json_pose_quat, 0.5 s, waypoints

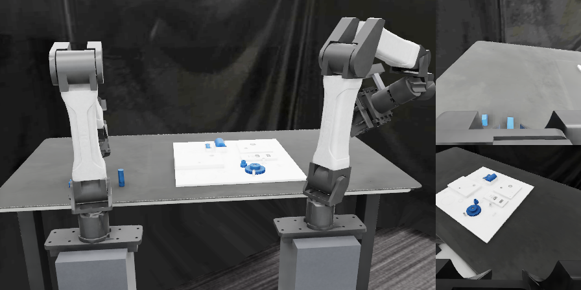R 239 -431 157, 67 46 -58, 57 -82 1, 48. L 363 306 68, 90 17 -40, 20 -98 2, 32. Camera -843 66 496, 94 -9 -32, -10 -100 0
{"right": {"position": [0.239, -0.431, 0.157], "rotation": [0.135, -0.847, -0.268, -0.438], "gripper": 0.048}, "left": {"position": [0.363, 0.306, 0.068], "rotation": [0.046, -0.833, -0.089, -0.544], "gripper": 0.032}}

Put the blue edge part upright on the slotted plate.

{"right": {"rotation": [0.136, -0.847, -0.268, -0.438]}, "left": {"position": [0.353, 0.302, 0.055], "rotation": [0.044, -0.847, -0.064, -0.526]}}
